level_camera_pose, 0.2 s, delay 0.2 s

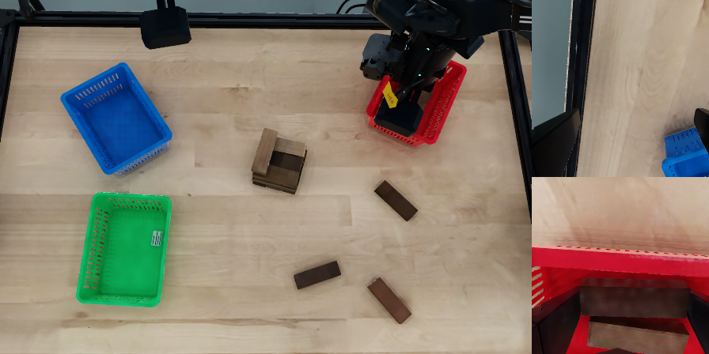R 242 688 343, 0 100 -1, 41 0 91, 68. L -132 596 430, 2 100 1, 19 1 -98, 79. Camera 708, 3 96 29, 100 -3 0
R561672336500600499541500591068 L467649357502600501519501402079

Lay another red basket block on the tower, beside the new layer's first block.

R560669336500600499541500591058 L467649357501600501519501402080
